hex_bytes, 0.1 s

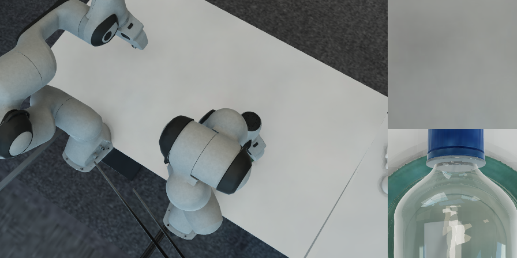R 172 1346 317, 0 100 0, 64 0 -77, 62. L -258 1109 642, -1 100 4, 84 3 -54, 78. Camera 1414, -1 96 27, 100 1 0

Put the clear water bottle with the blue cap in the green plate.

7FF7FE83D80080080067F800800800800800800000
